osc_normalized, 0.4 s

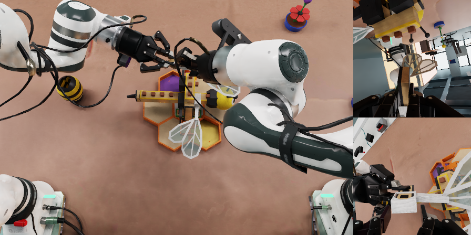R 319 4 356, 43 50 -75, -24 -74 -63, 52. L 359 33 319, -37 -91 -19, 89 -40 22, 16. Camera -89 19 1042, 36 1 -93, 0 -100 -2

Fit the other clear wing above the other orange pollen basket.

[-0.001, 0.002, 0.009, -0.009, -0.012, -0.008, -0.18, -0.009, 0.004, 0.011, 0.011, 0.033, 0.037, 1.00]
